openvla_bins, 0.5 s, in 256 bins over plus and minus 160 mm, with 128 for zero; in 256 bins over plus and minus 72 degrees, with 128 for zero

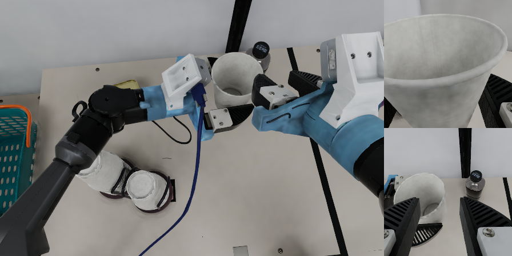R 131 -70 400, -25 -53 81, 97 -13 22, 44. L 89 -73 511, 93 -18 30, 28 90 -32, 74. Camera 720, -1 -32 -95

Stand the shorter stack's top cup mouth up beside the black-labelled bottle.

117 107 170 115 130 126 117 128 128 128 128 128 128 169
